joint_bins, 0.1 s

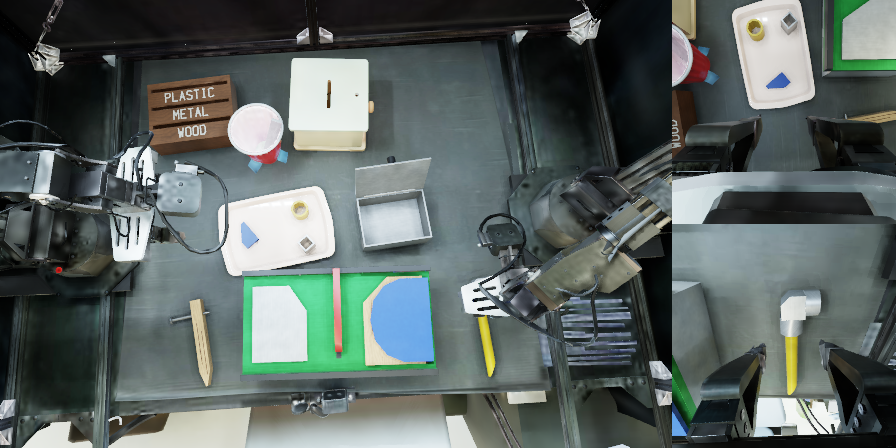R joints 39 -15 48 1 54 127, -155 -288 66, -2 0 -100, 5 -100 -1, 51. L joints -3 -30 32 1 72 -2, -8 217 216, -1 -30 -96, -100 4 0, 42. Camera -168 -18 852, 21 -1 -98, -6 -100 -1

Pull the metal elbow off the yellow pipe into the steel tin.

128 128 128 128 128 127 199 128 128 128 128 128 128 160
